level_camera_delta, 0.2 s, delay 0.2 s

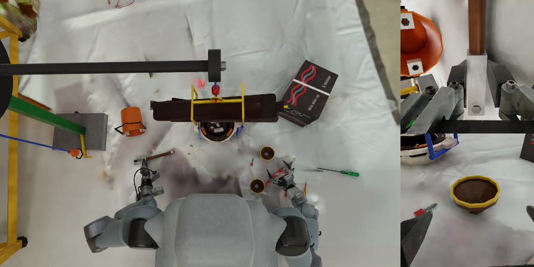R 310 1519 114, -41 38 83, 90 -1 44, 101. L -427 1572 145, -22 50 84, 12 86 -49, 20. Camera 1591, -6 98 19, 100 6 0

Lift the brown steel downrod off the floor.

R500500500500500500500 L499500502500499500480
